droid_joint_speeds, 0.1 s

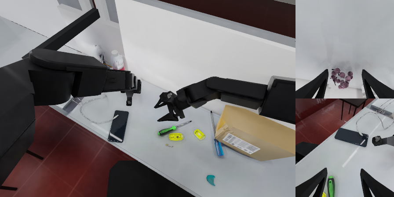R joints -48 35 85 -87 -37 41 12, 432 -24 153, -14 76 -63, 98 18 -1, 58. L joints 59 -10 -113 50 -63 -34 20, 634 106 21, 31 -2 -95, 5 100 0, 59. Torso joints 30. Base. Camera 217 26 655, 49 -1 -87, -1 -100 1

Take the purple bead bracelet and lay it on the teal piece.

[0.00, 0.00, 0.00, 0.00, 0.00, 0.00, 0.00, 0.42, 0.00, 0.00, 0.00, -0.01, 0.00, 0.01, 0.06, 0.40, 0.000, 0.000, 0.000, 0.00]
